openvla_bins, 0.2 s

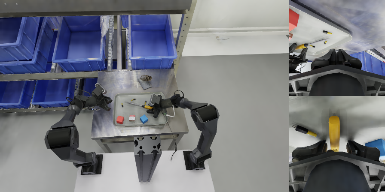R 36 81 1050, -69 24 68, -25 81 -54, 39. L -222 26 979, 51 -3 86, -69 -62 38, 0. Camera 942, 1 -55 -84

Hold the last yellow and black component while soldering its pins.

128 125 123 129 128 128 129 128 128 128 128 128 128 0
